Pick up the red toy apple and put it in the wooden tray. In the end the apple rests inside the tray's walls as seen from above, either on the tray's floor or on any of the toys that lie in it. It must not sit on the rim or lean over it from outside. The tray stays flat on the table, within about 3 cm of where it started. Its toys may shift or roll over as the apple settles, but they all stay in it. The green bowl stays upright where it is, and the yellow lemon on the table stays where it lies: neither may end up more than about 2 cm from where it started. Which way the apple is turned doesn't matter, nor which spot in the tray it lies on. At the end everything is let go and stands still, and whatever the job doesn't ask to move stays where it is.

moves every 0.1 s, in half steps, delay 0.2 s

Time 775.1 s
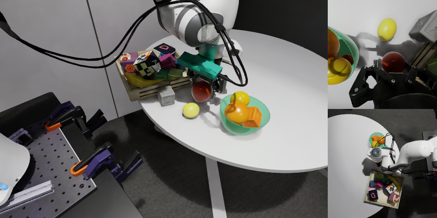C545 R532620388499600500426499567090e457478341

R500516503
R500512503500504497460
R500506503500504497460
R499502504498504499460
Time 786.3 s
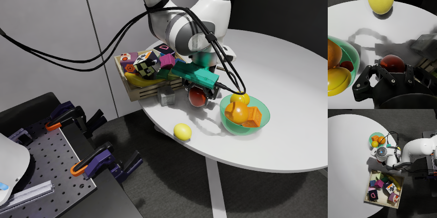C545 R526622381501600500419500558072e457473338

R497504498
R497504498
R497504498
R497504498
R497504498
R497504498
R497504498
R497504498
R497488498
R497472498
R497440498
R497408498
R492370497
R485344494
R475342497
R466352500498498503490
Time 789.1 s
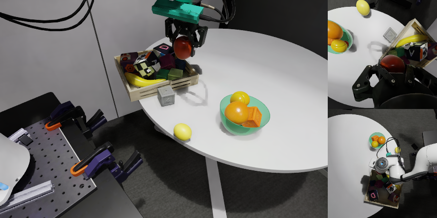C545 R510585404500600503415498552072e438454335

R438474554493500500490
R443472558494500498490
R445474562492500497490
R447476563492500497490
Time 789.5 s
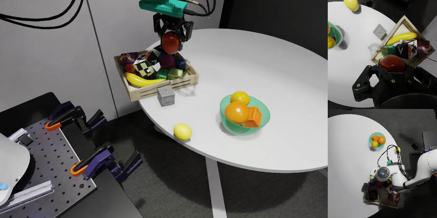C545 R499585414499600504414498550072e435454338

R447478566491500499490
R451482568493500500490
R452486569494500498490
R454490570492500497490
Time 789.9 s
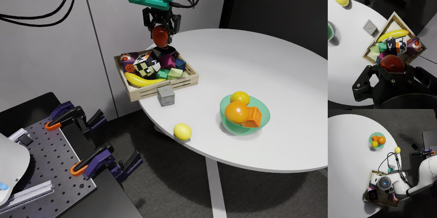C545 R490584424500600503412498548072e432455341

R455500569492500497490
R455506569492502497490
R461524563492502497490
R467534555492502497490
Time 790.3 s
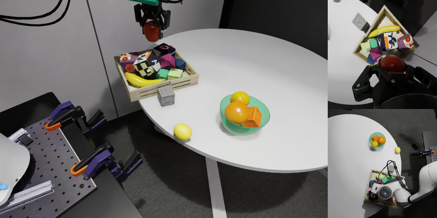C545 R481584435499600504411498546072e430457345

R482530539492502497490
R494532528492504497490
R504528522495504496490
R506526519496504495490
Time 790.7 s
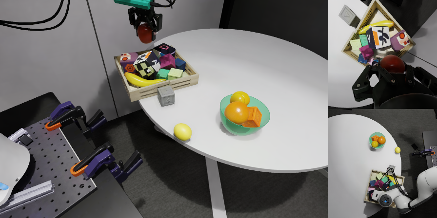C545 R474590442499600502411498545072e430462351

R507522517496504495490
R505514516496504495490
R505508514496504495490
R508504513498504493490
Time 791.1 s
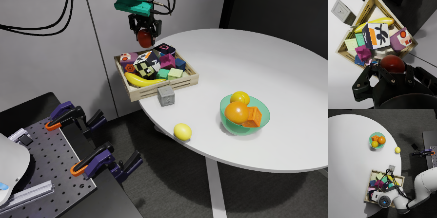C545 R473596444498600501411498545072e432465354

R507504510498504493490
R509504509498504493490
R509506509496504495490
R510502507496504495490
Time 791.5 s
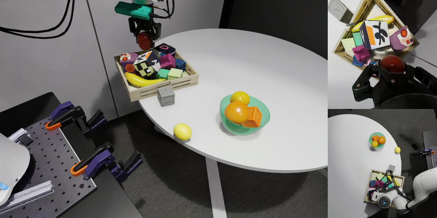C545 R473599444498600502411498546072e432467355

R511496508496504495490
R511492508498504493490
R511488508498504493490
R510486507498502493490
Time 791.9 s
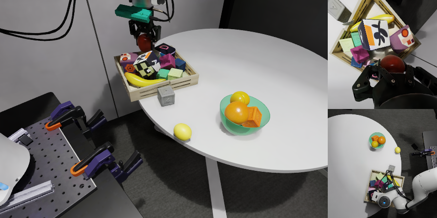C545 R473602445498600501411497546072e433468356

R510486507496502495490
R506488505
R504492501
R504496495
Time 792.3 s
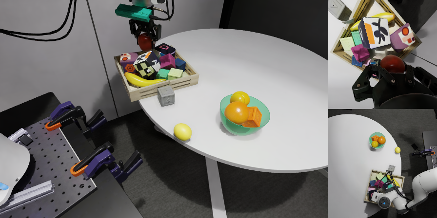C545 R474601446500600502411499546072e432469356

R502498494
R501500496
hold
hold
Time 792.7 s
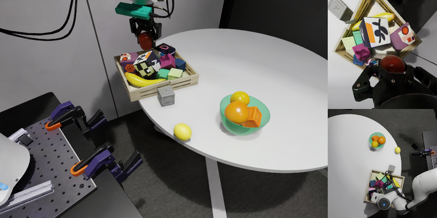C545 R474600446500600500412500547072e432469356

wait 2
R498510499
R497520500
R497534500
R498544503
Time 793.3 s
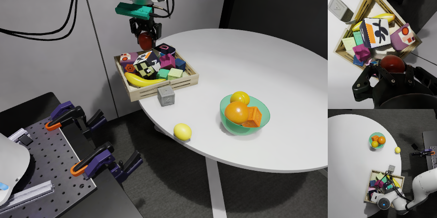C545 R474600445500600500412500547072e432469356

R501550506
R504552508
R506552509
R505550511
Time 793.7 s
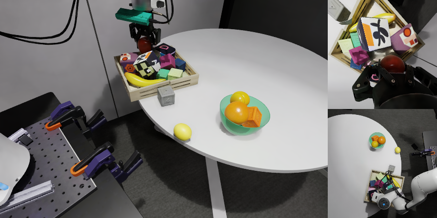C545 R473606444499600498411500546072e433472358

R505548511
R505544511
R505534511505502496490
R506530509505502496490
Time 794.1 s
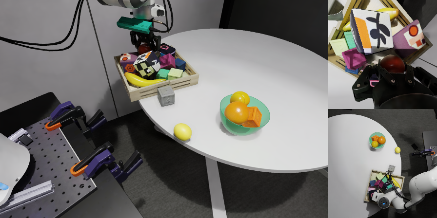C545 R473613444499600498411500546072e434476360

R504524508
R504522508
R504522508
R504522508
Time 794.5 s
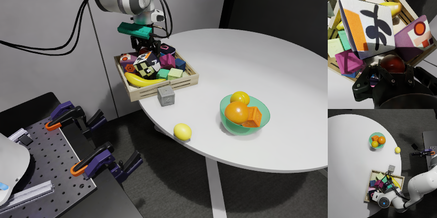C545 R473618444500600498412501547072e435478362

R502522507
R502518507
R504512508
R504506508
